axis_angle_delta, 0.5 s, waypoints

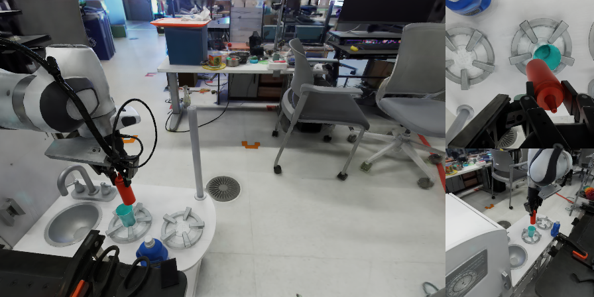R 574 -17 189, -2 -1 -100, 3 100 -1, 35. Camera 194 -351 622, 79 11 -60, 14 -99 1

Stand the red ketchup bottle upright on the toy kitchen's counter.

position: 5.8 -5.2 -2.0; rotation: 0.57 0.34 0.75 1.1; gripper: 0.0
